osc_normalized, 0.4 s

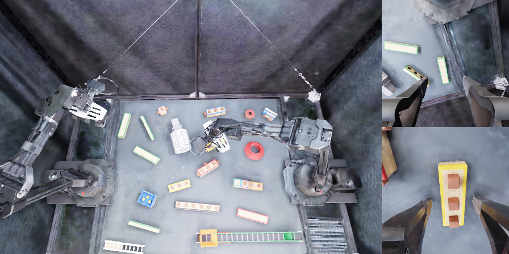R 177 -78 17, 1 0 -100, 86 51 1, 55. L 189 402 235, 0 0 -100, 34 94 0, 56. Camera -188 18 1056, 40 2 -92, 0 -100 -2

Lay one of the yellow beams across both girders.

[-0.003, 0.000, -0.002, 0.000, 0.000, 0.000, -0.90, 0.000, 0.000, 0.000, 0.000, 0.000, 0.000, -0.90]
